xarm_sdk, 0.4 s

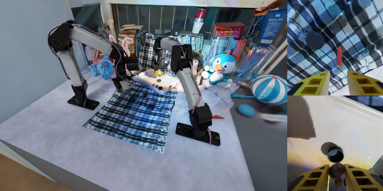R 396 -52 58, -1 0 -100, 0 -100 0, 20. L 123 114 63, 0 0 -100, -79 62 0, 24. Camera -417 -215 532, 73 26 -63, 33 -94 -1
right.set_servo_cartesian([395.6, -52.5, 57.9, 179.9, 0.4, -0.1])
right.set_gripper_position(180)
left.set_servo_cartesian([123.0, 113.5, 63.5, -179.8, 0.1, -128.2])
left.set_gripper_position(217)

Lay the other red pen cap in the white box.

right.set_servo_cartesian([391.4, -51.1, 41.5, 179.8, 0.8, -0.5])
right.set_gripper_position(72)
left.set_servo_cartesian([120.8, 119.4, 34.0, -180.0, 0.2, -126.4])
left.set_gripper_position(213)
